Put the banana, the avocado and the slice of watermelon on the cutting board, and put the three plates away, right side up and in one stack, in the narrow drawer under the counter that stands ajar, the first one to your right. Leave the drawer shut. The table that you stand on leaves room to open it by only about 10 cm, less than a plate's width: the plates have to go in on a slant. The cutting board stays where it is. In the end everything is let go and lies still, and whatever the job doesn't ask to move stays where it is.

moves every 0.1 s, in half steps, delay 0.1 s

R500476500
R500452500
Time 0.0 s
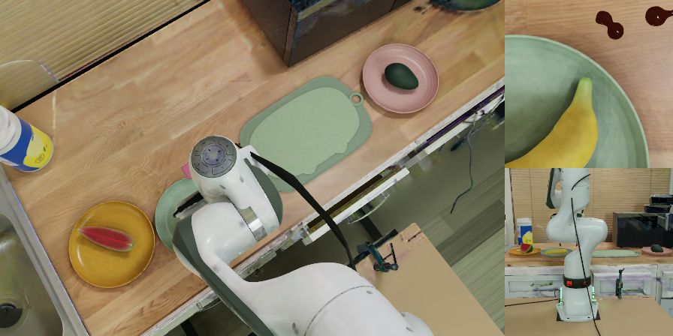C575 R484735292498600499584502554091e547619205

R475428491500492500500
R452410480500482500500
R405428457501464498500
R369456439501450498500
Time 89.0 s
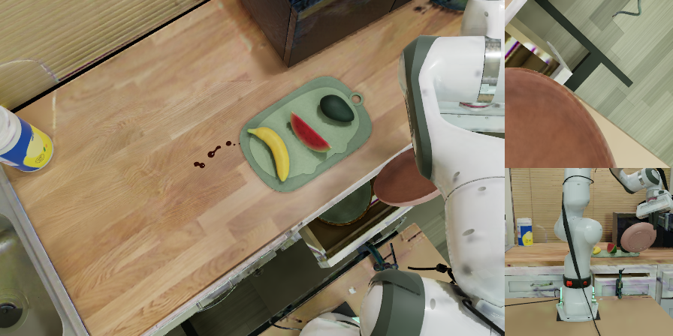C575 R605706300518584449592467477005e553620227

R442576380529534489496
R448564406529528493496
R455548429525522496496
R467528456522516498496
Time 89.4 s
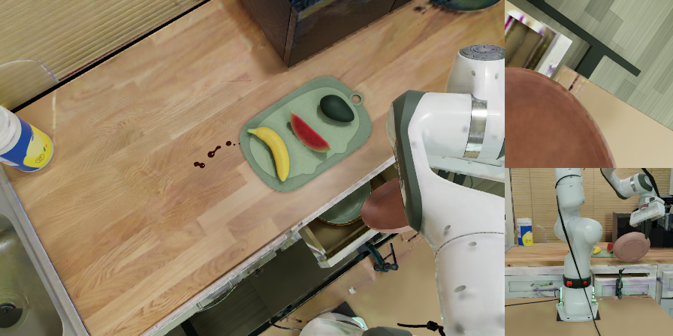C575 R600715287516587452587465466005e549619215

R475514475517514498496
R482506487514512499496
R485504494513510498496
R486504497513510498496
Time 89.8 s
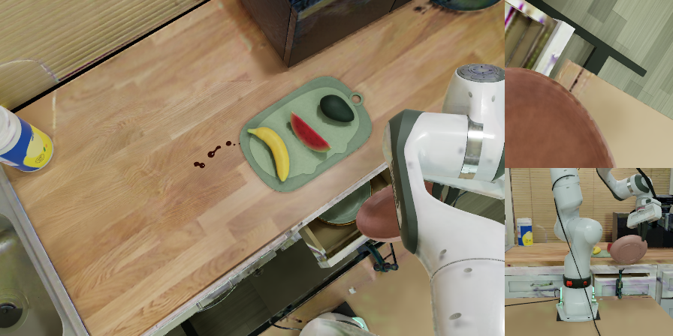C575 R598717283515588455586466463005e547619209

R488506498512510500496
R489504496510508499496
R490500497505504498496
R494500499
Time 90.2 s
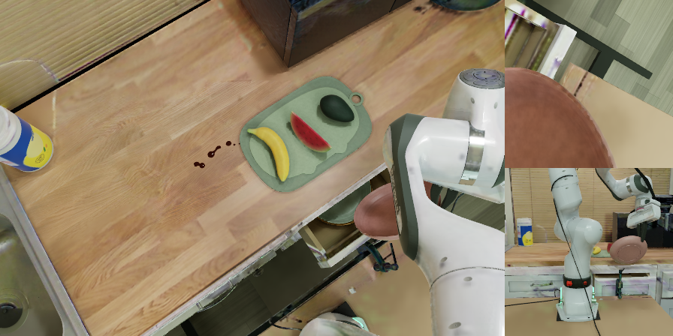C575 R597718282514590458585468458005e546619207

R495500502
hold
hold
hold
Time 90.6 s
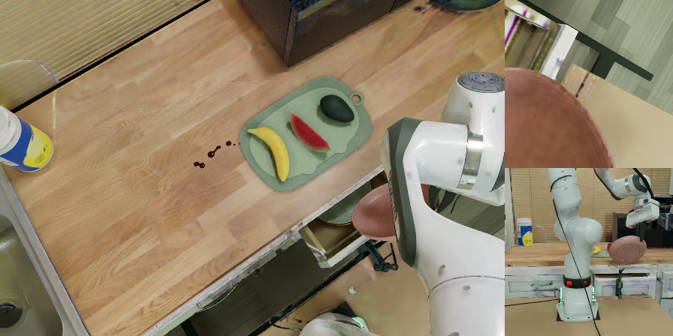C575 R596718282514590459584468457005e545619205

hold
hold
hold
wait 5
R502498504
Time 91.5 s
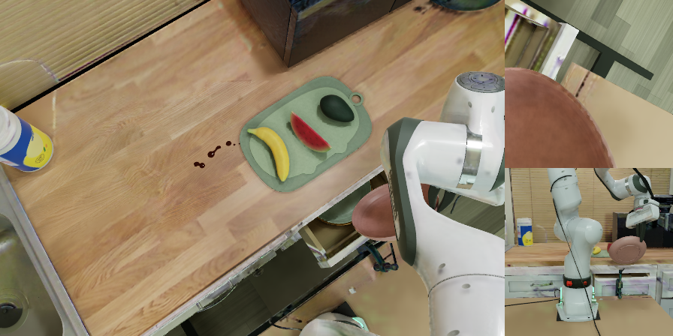C575 R596718282514590459584468457005e546619205

R502496504
R502496504
R502496501
hold
hold
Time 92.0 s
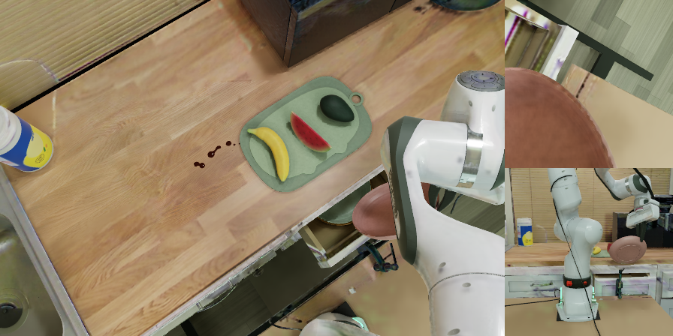C575 R597718282514590459584468457005e546619206

hold
R498512499
R497526501497502501496
R494556503496502502496
R489582507494502503496
R483602509494504506496
R481610510494504506496
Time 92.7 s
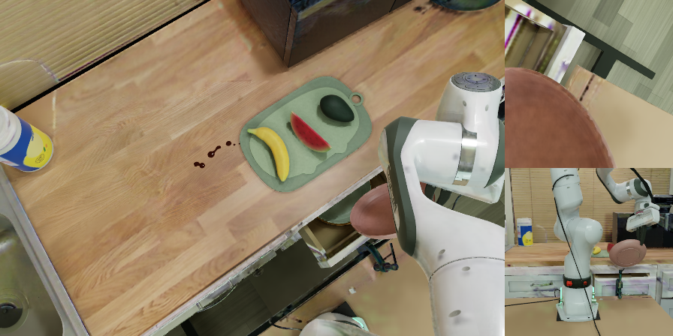C575 R596725284513589457585468458005e547619211

R479610513497504510496
R478608515500504512496
R476604521505502515496
R475602525508500518496
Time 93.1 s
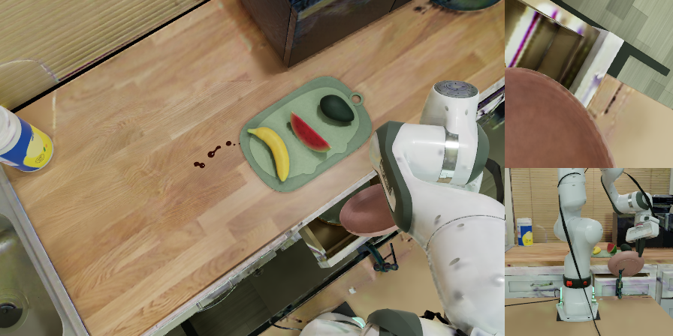C575 R594742287508589456586471458005e552619223

R474598529514498524496
R474596534516494528496
R477592537523490532496
R478588538527488534496
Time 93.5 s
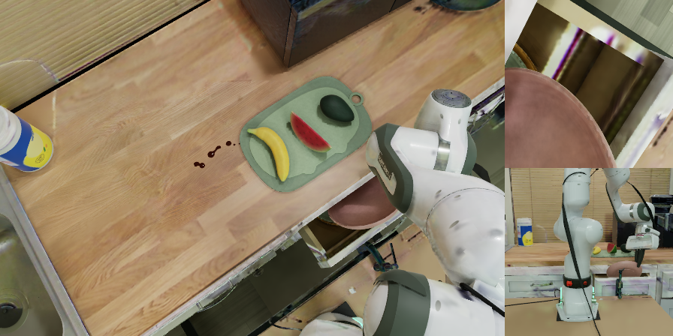C575 R590757293498593463589485458005e556622232

R480578535531484534496
R480568530534484533496
R485552522536484530496
R489540512535486527496
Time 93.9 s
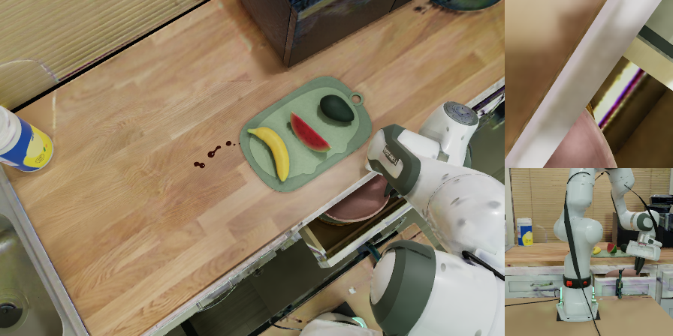C575 R587768301484596478593507463005e559624239

R493530505535486520496
R492526502537486516496
R490522501537486512496
R487520499538486510496
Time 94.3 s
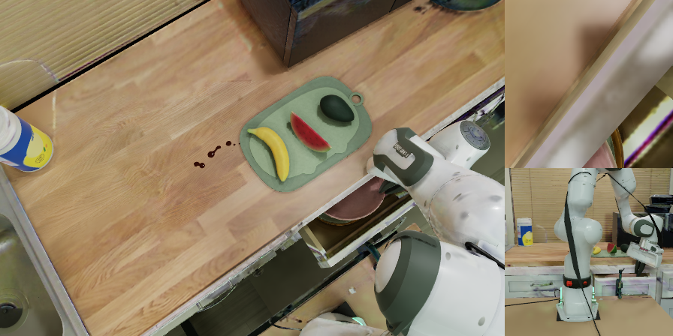C575 R586773304475596493593523472005e560625240

R485520498538488506496
R484520496538490501496
R485520494539492497496
R487520490538494494496
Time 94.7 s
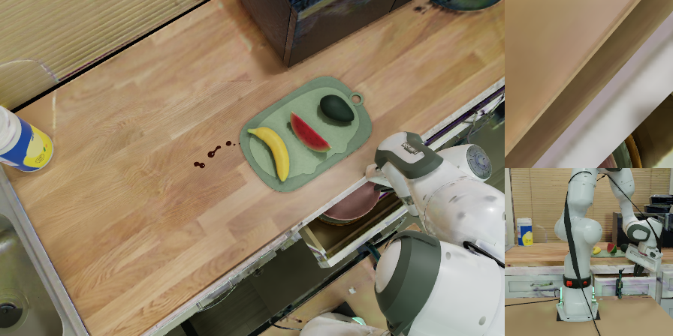C575 R583776306471595512593531481005e560625241

R489516487532494493496
R494514483526496492496
R501508482517496491496
R504504481508498493496
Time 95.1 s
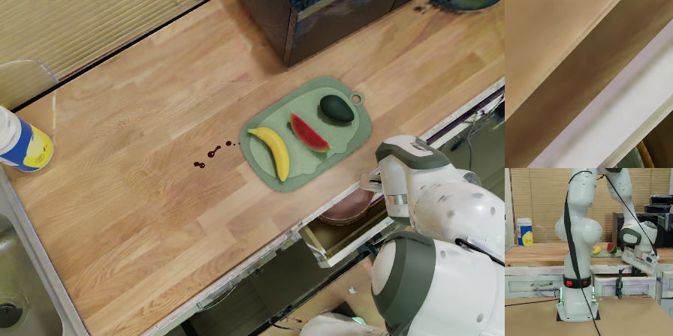C575 R581778307472593524594532486005e560625241

R505500482506498494523
R507500483503498495523
R506500481503498495515
R505500482
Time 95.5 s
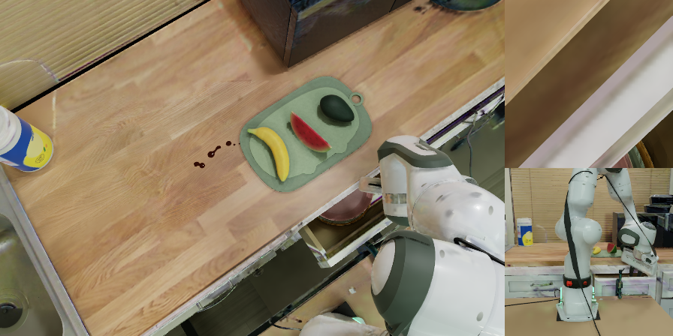C575 R581778307473592527594531488025e560625242

R503498483
R502498488
R499494493
R499492497
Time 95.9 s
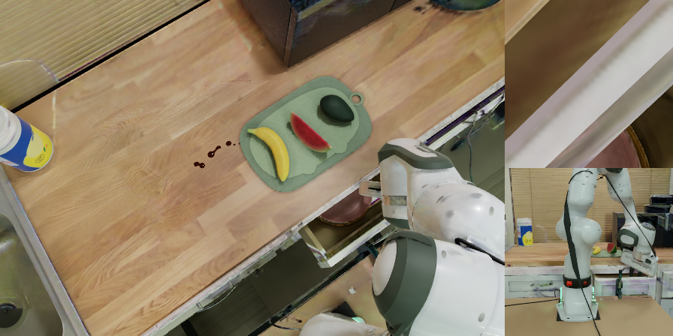C575 R582779305474593527595530489026e560625241

R498492499
R500494500
hold
hold
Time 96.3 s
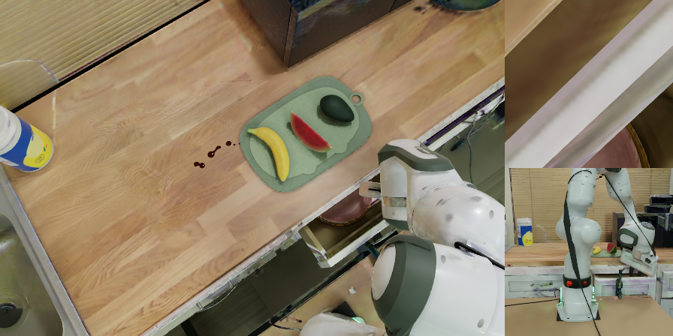C575 R582778305475593527595529489026e559625240

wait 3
R502492497
R504480493
R510456483
R513434473
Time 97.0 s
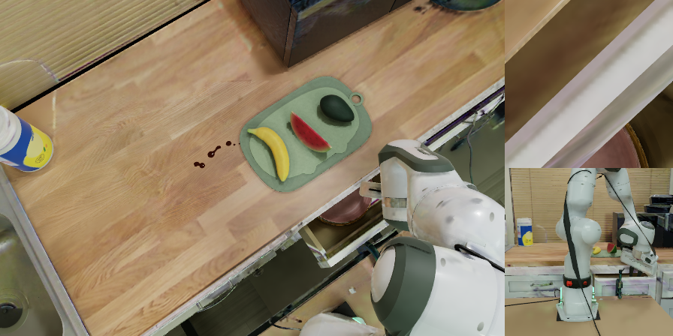C575 R583777305475593527595528490026e558623237

R516404461
R516382452
R525388440499504506500
R531400433500504504500
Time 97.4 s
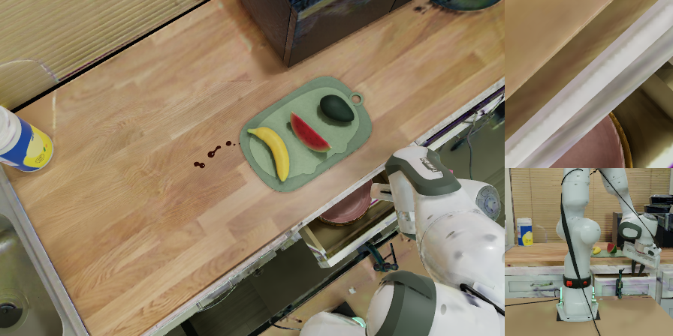C575 R588764300476593527596528490026e554620225

R546438423497504505500
R561472417495504504500
R570496418495502504500
R575510421495500504500
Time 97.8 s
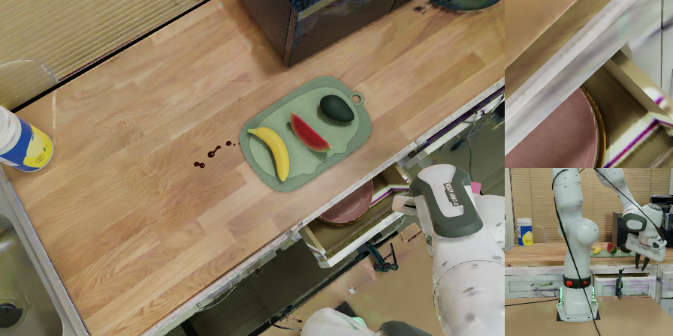C575 R597756289477593529595528488026e549618213

R559512437497498505500
R546512452497496505500
R525512473494496506500
R511510488494496506500
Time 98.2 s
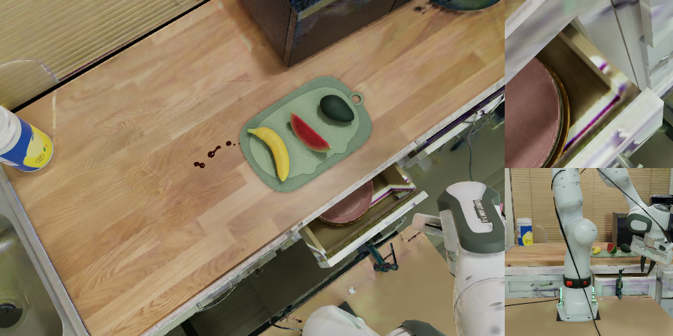C575 R605757281477593530595528487026e550618212

R505508496494496506500
R505506498495496504500
R505506498495496504500
R505504498495496504500
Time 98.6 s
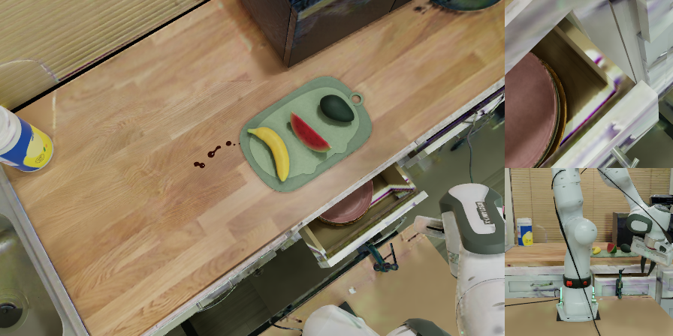C575 R605757281477593529595528487026e551618212

R506504501495496504500
R506502501
R503502502
hold
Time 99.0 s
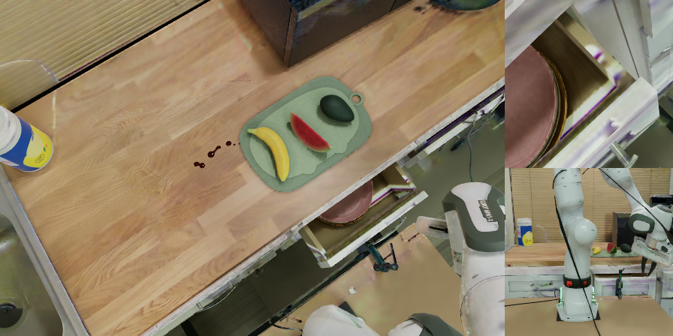C575 R606758280474593527595529489026e552619213

hold
R496498502
R496498502
R496498502
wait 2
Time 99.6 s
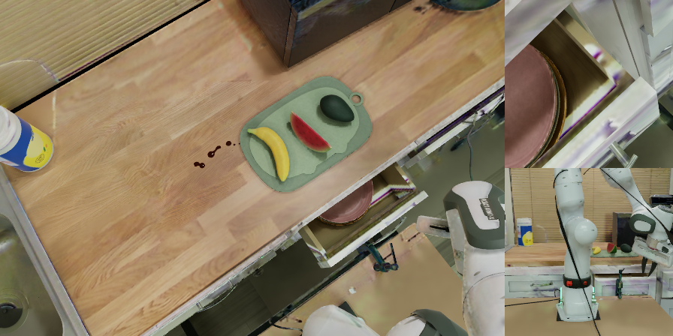C575 R606758281474593526595530489026e553619214

hold
hold
hold
R500510500
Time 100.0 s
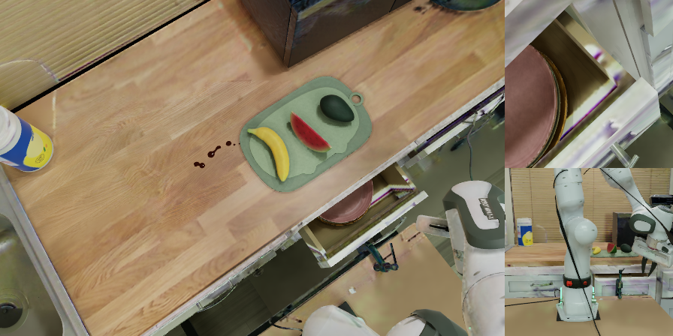C575 R606758281474593526595530489026e553619214

R500522500
R500546500
R501570498
R502582501
R502586501
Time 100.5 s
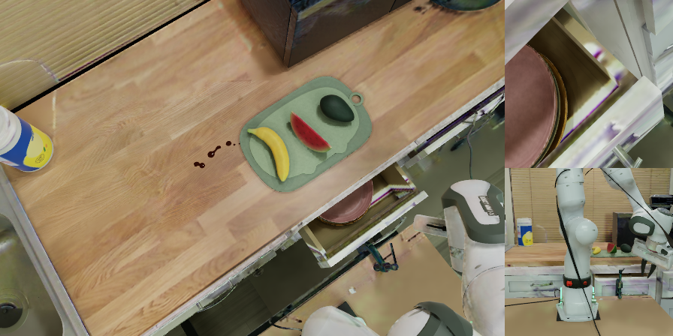C575 R604763281473592527594531487026e556619218

R498566512
R493544524
R488526541
R479516553503498495500
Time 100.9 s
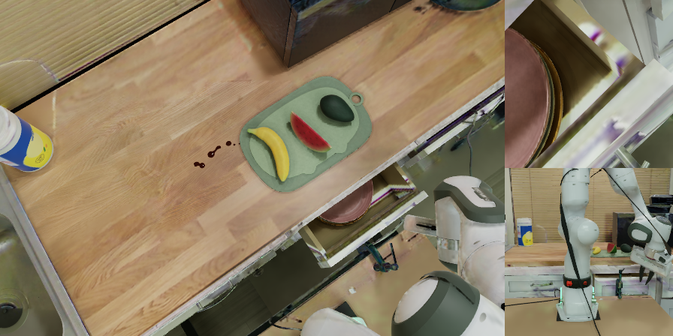C575 R602770283473593526594532487026e560620225

R471512564
R462510575
R456510581
R455510583
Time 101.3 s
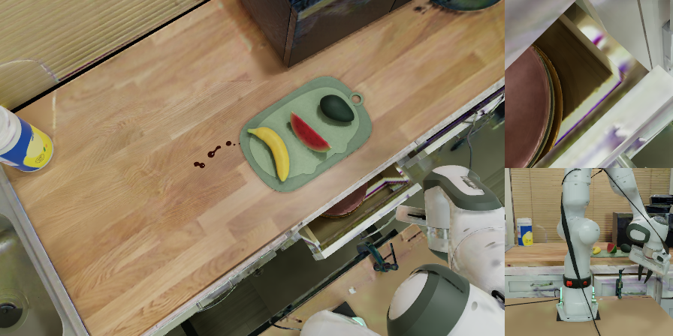C575 R598770290473593527594531489026e560621228

R458510578
R462510571
R470510557
R479510545
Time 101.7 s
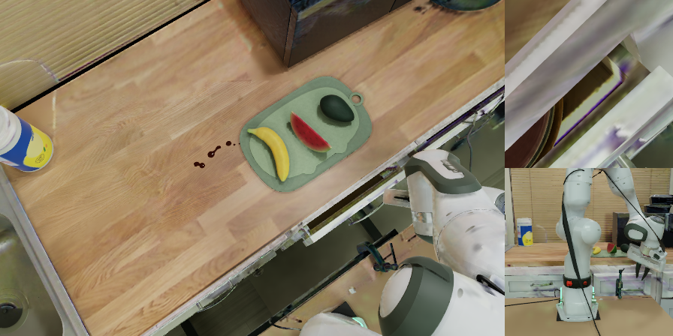C575 R592770300473593526595531489026e559622232

R484510537
R486510533
R490510526
R494510522
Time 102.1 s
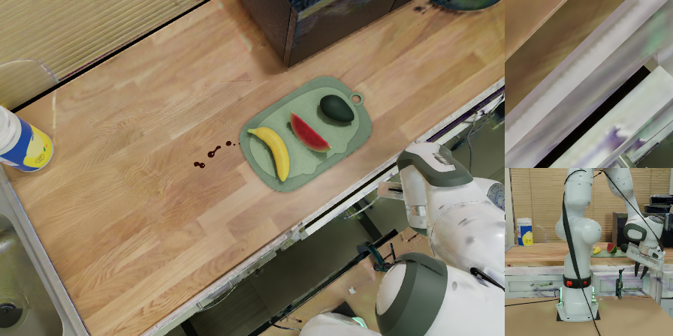C575 R590770303473593526595531489026e559622233

R497510517
R498510515
R499510513
R499510513
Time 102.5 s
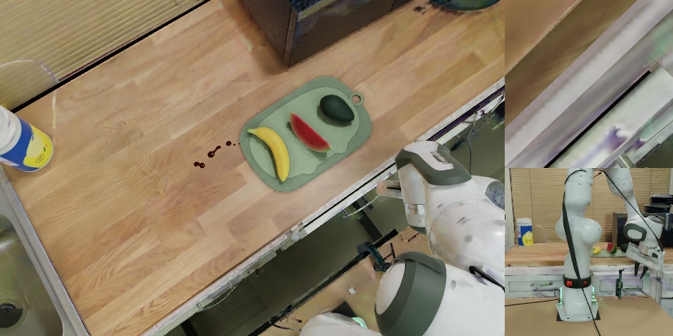C575 R589771304473593526595531489026e559622234

R498508512
R500506509
R499504506
R499500506
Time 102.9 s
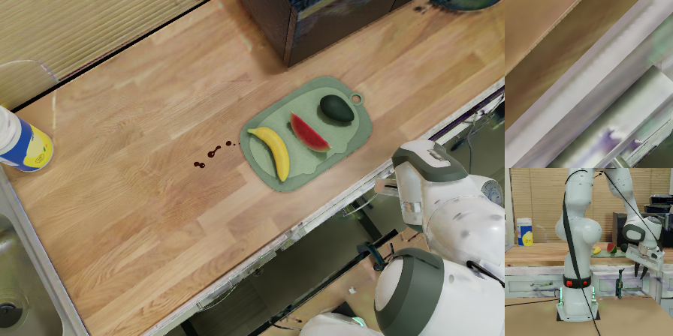C575 R589772305475593527595529488026e559623235

R497498505
R497496505
R497496505
R497496505
R497496505
R497496505
R497496505
R497496505
R503492495
R511490485
R518466473
R524442461
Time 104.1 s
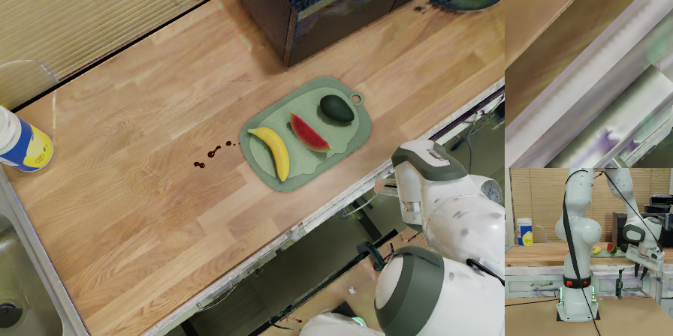C575 R590772305475593527595529487026e559623235

R526400455502498501525
R521364450501498503525
R511350444501500503537
R504348440501500503527
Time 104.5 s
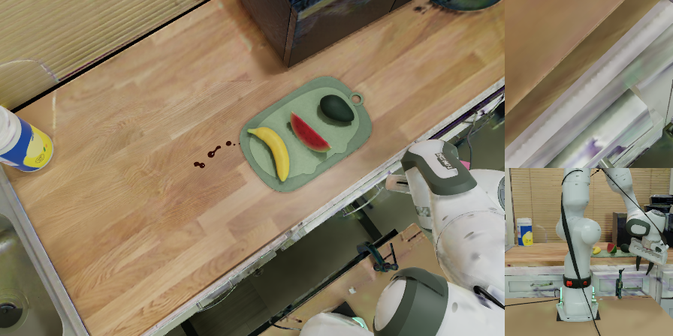C575 R595758305475593527595529489063e555620224

R497382436499500502528
R493416436498500503516
R491458439496500502507
R492486445494500503500
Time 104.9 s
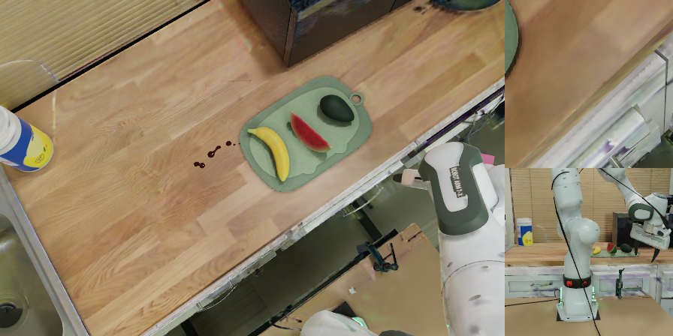C575 R595741304475592530595529489090e548618211

R494500450494500503500
R494504453494500503500
R496504454494500503500
R498504455495500502500
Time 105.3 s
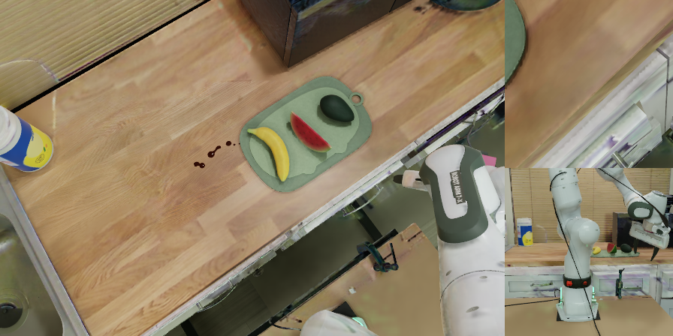C575 R595742302475592529595529489091e547619208

R498500462
R497496473
R496494486
R498496496
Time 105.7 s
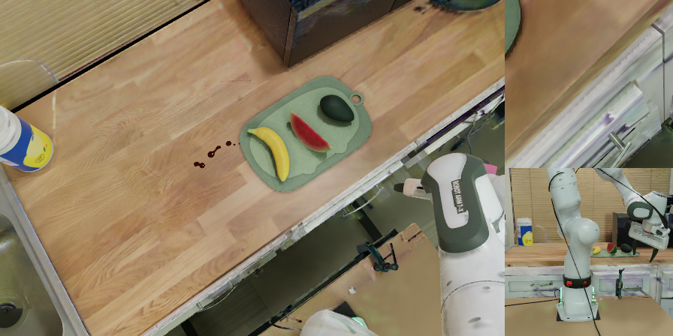C575 R595742297474593527595530488091e546619206

hold
hold
R502504504
R502504504
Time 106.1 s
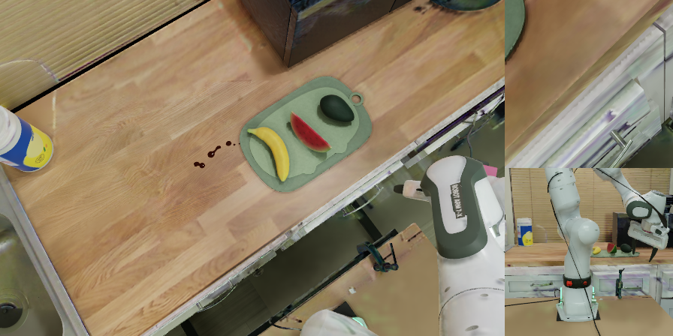C575 R594741297475593527595530488091e545619205

R502504504
R502504504
R502504504
R502504504
R502504504
R502502504
R502500505
R502498505
R503498506
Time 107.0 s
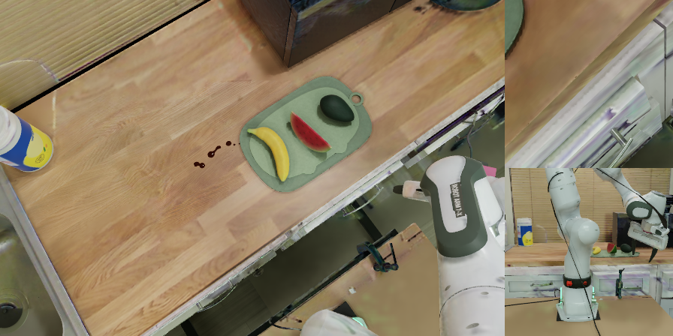C575 R594742297474593527595530488091e545619205

R502498505
R502500504
R501500503
hold
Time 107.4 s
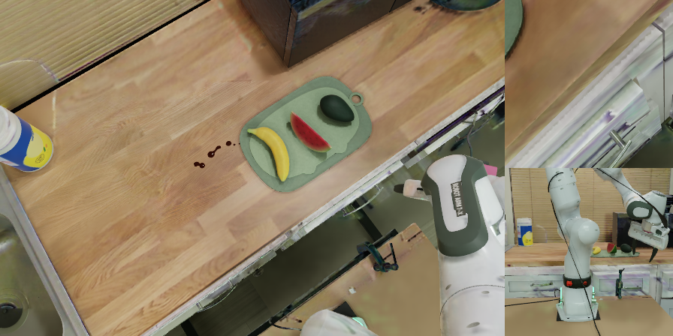C575 R595742297474593527595530488091e545619205

hold
hold
hold
hold
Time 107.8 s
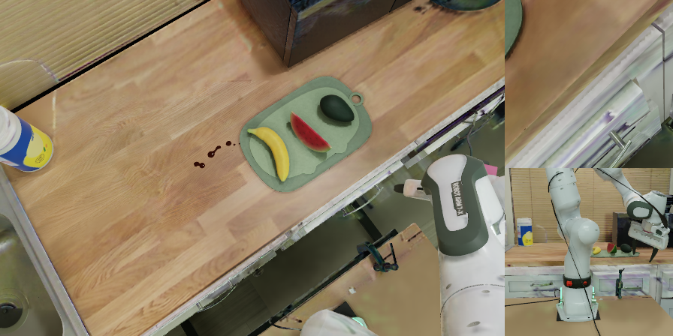C575 R595742297474593527595530488091e545619205

hold
hold
hold
hold
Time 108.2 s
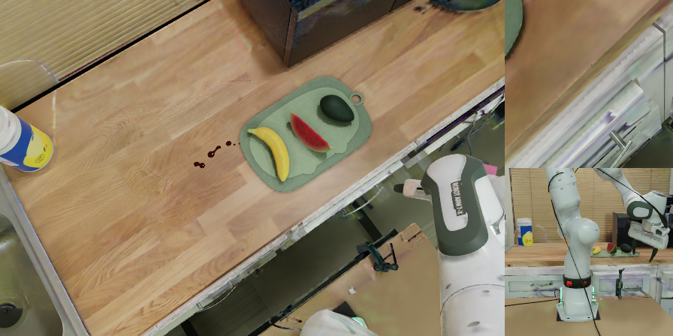C575 R595742297474593527595530488091e545619205

hold
hold
hold
hold
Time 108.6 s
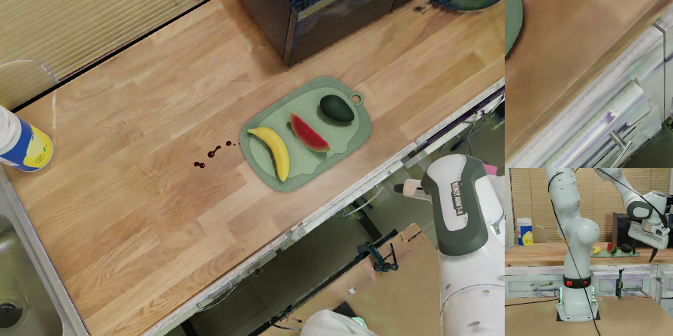C575 R595742297474593527595530488091e545619205

done
